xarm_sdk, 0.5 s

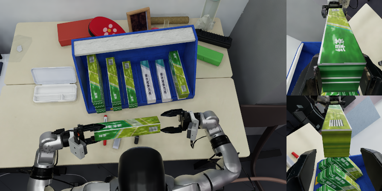R 231 -85 245, -9 99 6, 61 1 79, 60. L 197 124 268, 23 -96 -18, -62 0 -79, 36. Camera -12 6 1035, 40 -3 -91, -3 -100 1
right.set_servo_cartesian([230.6, -85.2, 245.3, 85.8, -37.5, -172.1])
right.set_gripper_position(620)
left.set_servo_cartesian([196.7, 124.3, 268.0, -102.7, -36.2, -158.8])
left.set_gripper_position(369)

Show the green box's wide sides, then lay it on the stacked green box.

right.set_servo_cartesian([223.3, -57.0, 248.0, 86.8, -37.7, -174.0])
right.set_gripper_position(253)
left.set_servo_cartesian([201.0, 96.3, 264.5, -102.7, -36.1, -158.9])
left.set_gripper_position(249)
